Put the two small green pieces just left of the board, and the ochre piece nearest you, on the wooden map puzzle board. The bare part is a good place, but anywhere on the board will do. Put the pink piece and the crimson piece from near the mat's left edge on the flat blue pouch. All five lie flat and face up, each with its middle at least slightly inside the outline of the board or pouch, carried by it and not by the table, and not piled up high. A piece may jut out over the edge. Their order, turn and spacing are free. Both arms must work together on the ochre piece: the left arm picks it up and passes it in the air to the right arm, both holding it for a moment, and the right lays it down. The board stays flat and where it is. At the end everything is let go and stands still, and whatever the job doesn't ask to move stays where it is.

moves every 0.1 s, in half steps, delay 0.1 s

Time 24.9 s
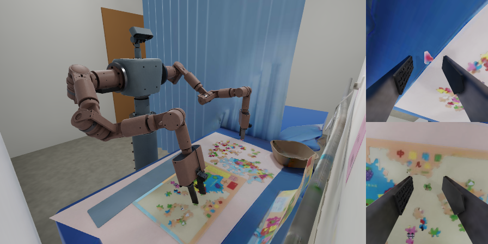C520 R515630388525595483444500417050e426564401 L605636540500600500486500401051e553568584

hold
hold
hold
L497506499500502500479
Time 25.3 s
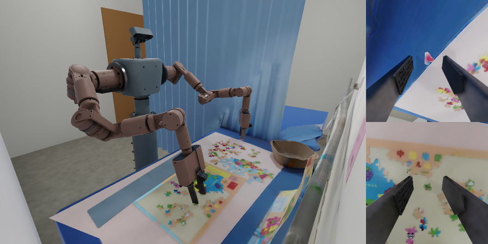C520 R515630388525595483444500417050e426564401 L605636540500600500486500401051e553568584

L498510497500500500479
L498510497500500500491
L499508498
L499506498
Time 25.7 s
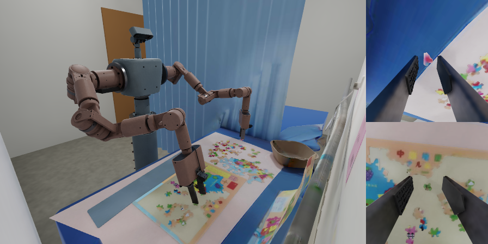C520 R515630388525595483444500417050e426564401 L605637539501600500486500401031e553568584

L500506500
L500508500
L500506500
L498506501
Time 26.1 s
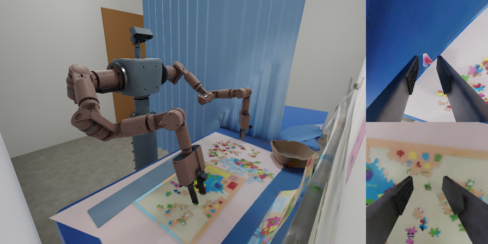C520 R515630388525595483444500417050e426564401 L605638539501600500486500401031e552569584

L498504501
L500506500
L500504500
L500504500
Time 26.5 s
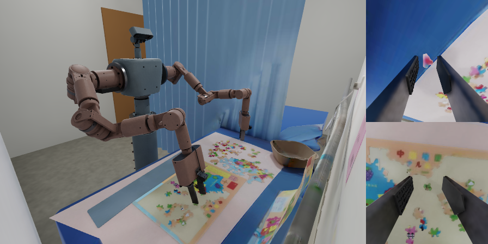C520 R515630388525595483444500417050e426564401 L605639539501600500486500401031e552569584

L500506500
L500506500
L500504500
L500504500
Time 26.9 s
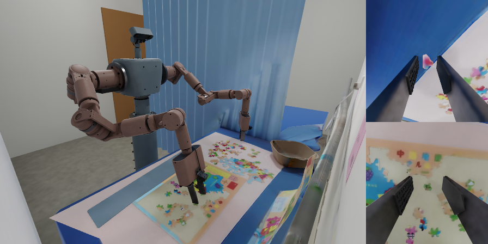C520 R515630388525595483444500417050e426564401 L605640539501600500486500401031e552569584

L500506500
L500504500
L500504500
L498506501
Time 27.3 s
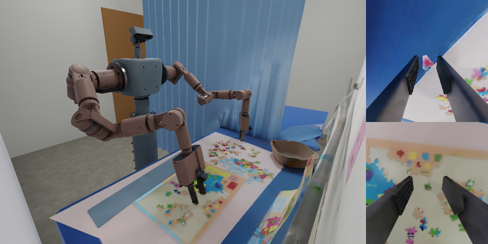C520 R515630388525595483444500417050e426564401 L605640539501600500486500401031e552569584

L500504500
hold
hold
hold
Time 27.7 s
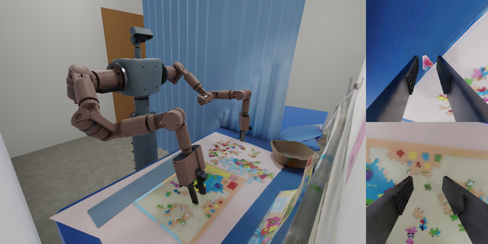C520 R515630388525595483444500417050e426564401 L605640539501600500485500401030e552569584

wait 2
L498502501
L498500501
L500500500500500500481
L500502500500500500481
L498502501500500500492
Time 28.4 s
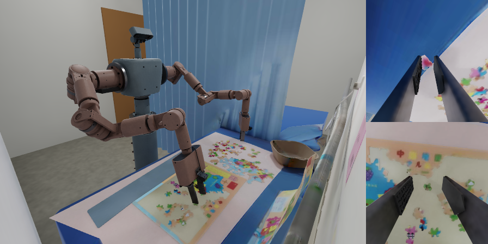C520 R515630388525595483444500417050e426564401 L605641538501600499485499401015e552569584

hold
hold
hold
L501500502501500502506
hold
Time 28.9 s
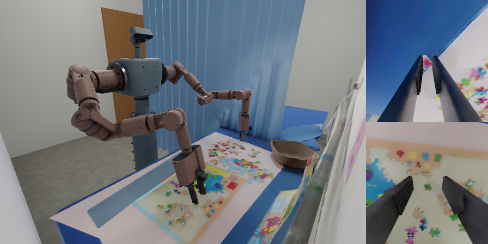C520 R515630388525595483444500417050e426564401 L605641538501600499486499401015e552569584

L500492500
L500484500
L500476500
L502472499
